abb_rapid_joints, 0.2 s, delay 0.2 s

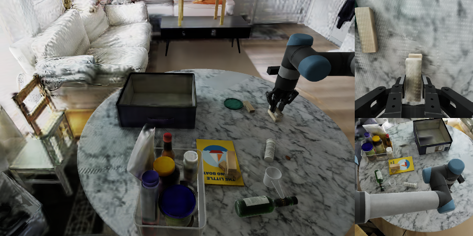R joints -219 -41 66 -114 -90 -8, 690 -378 49, 0 1 -100, -51 -86 -1, 23. Camera 359 434 613, 60 -49 -63, -63 -78 0
MoveAbsJ [-218.6,-41.1,65.8,-114.2,-89.7,-7.9], vmax, fine, tool0;
g_MoveTo 23.5;

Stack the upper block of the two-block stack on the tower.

MoveAbsJ [-218.6,-41.3,65.6,-114.1,-89.7,-7.9], vmax, fine, tool0;
g_MoveTo 0.2;
